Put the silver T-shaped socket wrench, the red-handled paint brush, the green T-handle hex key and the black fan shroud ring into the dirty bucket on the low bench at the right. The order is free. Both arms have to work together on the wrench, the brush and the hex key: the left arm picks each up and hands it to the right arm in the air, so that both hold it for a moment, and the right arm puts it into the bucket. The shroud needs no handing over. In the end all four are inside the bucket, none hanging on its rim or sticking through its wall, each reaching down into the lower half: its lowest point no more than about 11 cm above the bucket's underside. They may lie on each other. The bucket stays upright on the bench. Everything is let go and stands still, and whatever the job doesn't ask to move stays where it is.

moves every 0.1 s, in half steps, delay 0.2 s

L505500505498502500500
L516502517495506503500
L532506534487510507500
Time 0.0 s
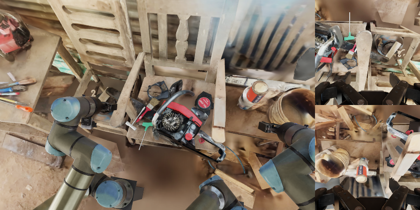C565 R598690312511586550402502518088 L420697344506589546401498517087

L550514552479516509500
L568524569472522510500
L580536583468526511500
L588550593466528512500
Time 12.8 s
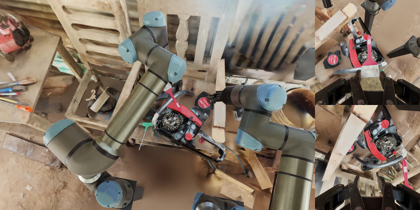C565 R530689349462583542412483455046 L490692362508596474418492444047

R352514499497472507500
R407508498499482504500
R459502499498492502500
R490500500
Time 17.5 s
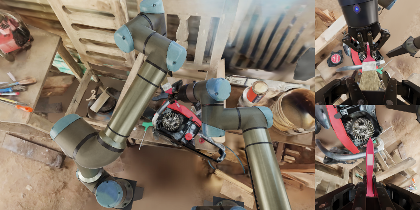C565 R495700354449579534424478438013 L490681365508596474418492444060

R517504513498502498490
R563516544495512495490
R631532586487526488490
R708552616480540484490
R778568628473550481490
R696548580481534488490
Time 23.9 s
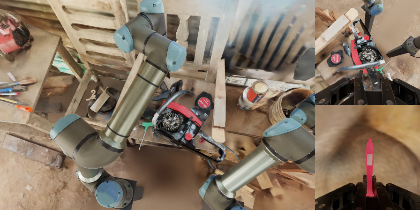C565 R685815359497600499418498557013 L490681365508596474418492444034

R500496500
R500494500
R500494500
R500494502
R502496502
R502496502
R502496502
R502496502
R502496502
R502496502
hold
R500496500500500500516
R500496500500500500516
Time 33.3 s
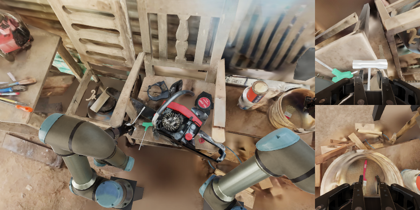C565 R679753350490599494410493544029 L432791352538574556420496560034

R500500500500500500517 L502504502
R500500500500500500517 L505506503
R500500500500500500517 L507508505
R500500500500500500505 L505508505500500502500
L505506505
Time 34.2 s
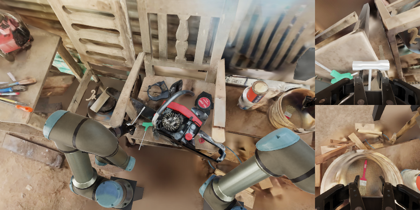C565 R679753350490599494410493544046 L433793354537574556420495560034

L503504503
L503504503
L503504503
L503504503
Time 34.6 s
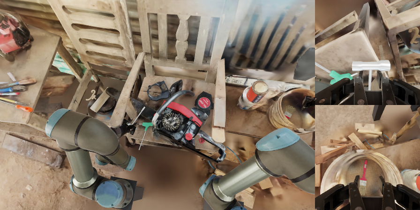C565 R679753350490599494410493544046 L434794354537574556420495560034

L503502503
L503504503
L503504503
L503504503
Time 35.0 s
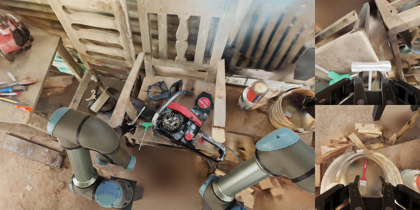C565 R679753350490599494410493544046 L434794355537574556420495560034

L503504503
L503504503
hold
hold
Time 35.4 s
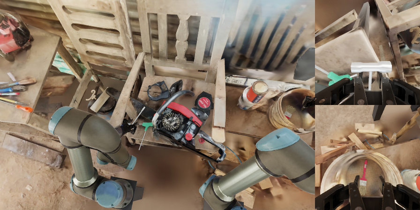C565 R679753350490599494410493544046 L434795355537574556420495560034

hold
hold
hold
L500500500500498500466
L500500500500498500466
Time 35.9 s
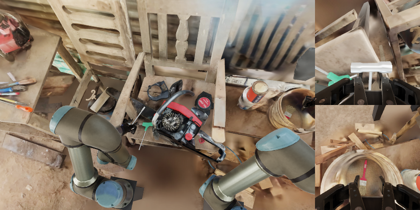C565 R679753350490599494410493544046 L434795355537574556420495560034

L500500500500500500467
L500500498498500500484
L500500498498500500493
L498500498500500500493
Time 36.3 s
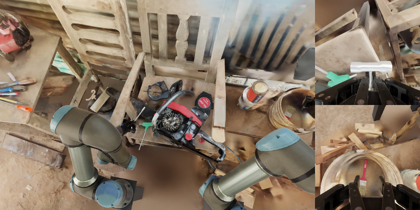C565 R679753350490599494410493544046 L435795356537574556420495560007

L498500498500500500493
hold
hold
hold
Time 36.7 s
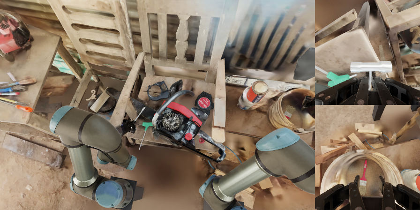C565 R679753350490599494410493544046 L434795356537575556420495560007

hold
L497500488
L495498477
L493498469
L495500477
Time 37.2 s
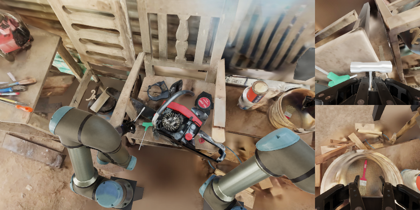C565 R679753350490599494410493544046 L434795354537575556420495560007

L495500479
L494500475
L493500467
L495500477
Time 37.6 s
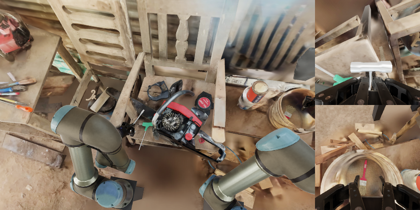C565 R679753350490599494410493544046 L433795349537575556420495559007

L493490485500502498493
L490480490501506496493
L482464481500508492493
L478458476500510492493
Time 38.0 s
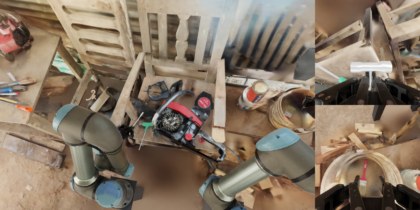C565 R679753350490599494410493544046 L431793346538574555421496561007

L475434458499514486493
L474418444499518484493
L484404426496518482493
L499404420497518484493
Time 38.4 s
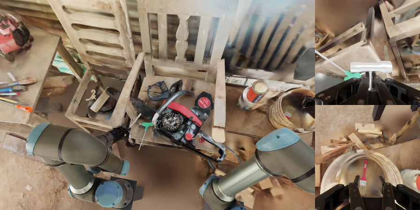C565 R679753350490599494410493544046 L427783338549571550426503567007

L521406418495516487493
L533408419495514489493
L556410428495512495493
L568414438495510497493
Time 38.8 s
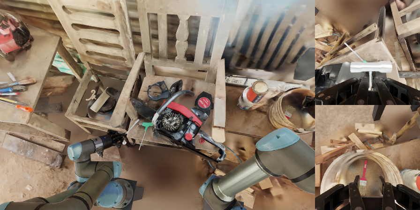C565 R679753350490599494410493544046 L429766323559568542434512574007

L583414457497508503493
L586414473497506505493
L591410496496506509493
L590412511496504511493
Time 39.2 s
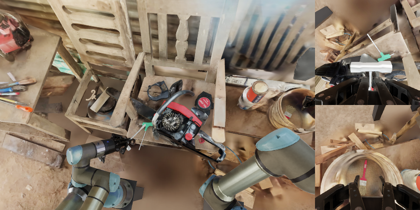C565 R679753350490599494410493544046 L443751314561570537438513577007

L588414530497504515493
L584414539499502515493
L579416552498502517493
L574416556498502517493
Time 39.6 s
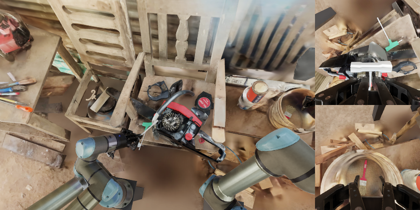C565 R679753350490599494410493544046 L459735318556576534439510579007

L569418565498504517493
L566418567498502517493
L561418575498502517493
L557418575496502517493
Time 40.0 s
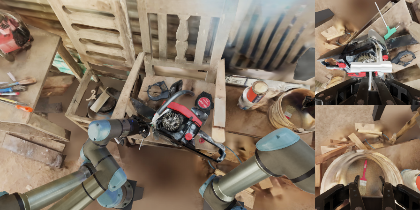C565 R679753350490599494410493544046 L472720329548582532440505580007

L554418578496502517493
L552418579496502517493
L549416582496502517493
L545418584496502517493
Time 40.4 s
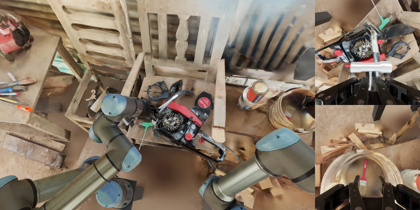C565 R679753350490599494410493544046 L482704343539587529440500580007

L528448553498500511493
L511478524
hold
hold
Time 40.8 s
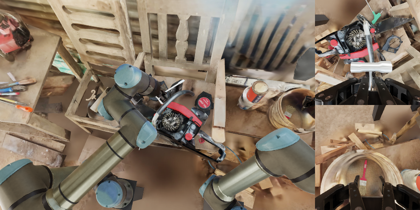C565 R679753350490599494410493544046 L488694354532590528441497580007

hold
R495498505
R478490519
R452478541500504500500
R422464564502508500500
R393450581502510500500
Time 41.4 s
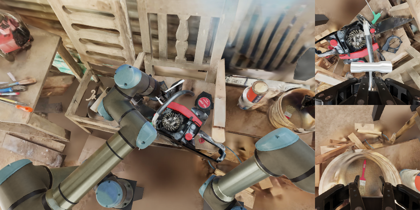C565 R675752353489599494411493545046 L488694354532590528441497580007

R365438593500512502500
R339430599500512502500
R317422597500516502500
R291418591498516502500
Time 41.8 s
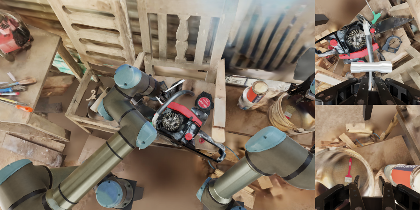C565 R653743369488599495414492551046 L488694354532590528441497580007

R274412580497518505500
R258408565497516505500
R248406547497518505500
R238404529497518503500
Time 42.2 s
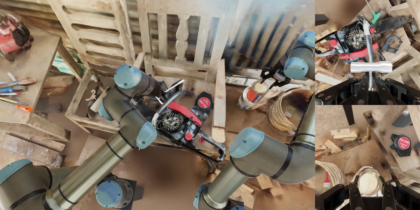C565 R612728384485599495420491560046 L488694354533590528441497580007

R237406506495518503500
R243406485495518503500
R255410466493518504500
R270414450493516504500
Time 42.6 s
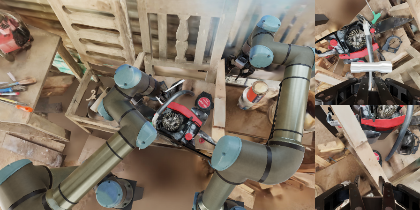C565 R565711386482598493428492569046 L488694354533590528441497580007

R287420436493514504500
R310426429492514502500
R334434426492512502500
R362444430494510501500
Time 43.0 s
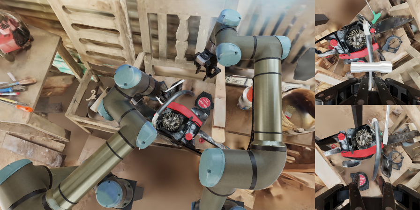C565 R525697376479597490435494576046 L488694354533590528441497580007

R390456438494508501500
R422464452496508501500
R454476469
R481492486
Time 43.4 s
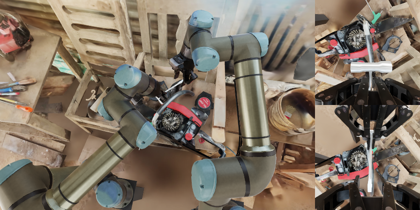C565 R503688365478597487440497580046 L488694354533590528441497580007

R495496495
hold
R500496498
R500496498
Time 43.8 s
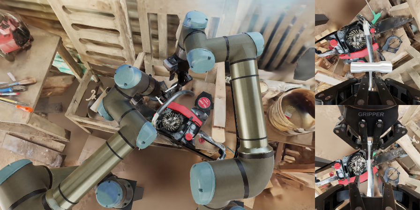C565 R501687363478597487441497581046 L488694354533590528441497580007

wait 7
R491520498
R479558490
R474574485
R485548489
R495514497
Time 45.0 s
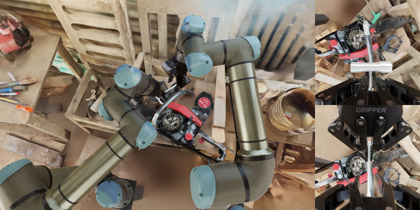C565 R498695361478597487441497581046 L488694354533590528441497580007

hold
hold
hold
R500502500500500500460
R500502500500500500460
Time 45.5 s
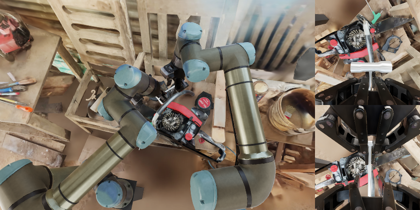C565 R497697361478597487441497580046 L488694354533590528441497580007

R500502500500500500460
R500500500500500500470
R500500500500500500486
R500500500500500500492
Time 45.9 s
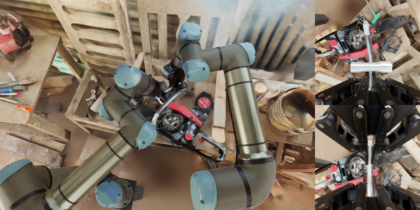C565 R497697361478597487441497580008 L488694354533590528441497580007

R500500500500500500492
R500500500500500500492
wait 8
L500500500500500502527
L500500498500500502527
L500498498500500500527
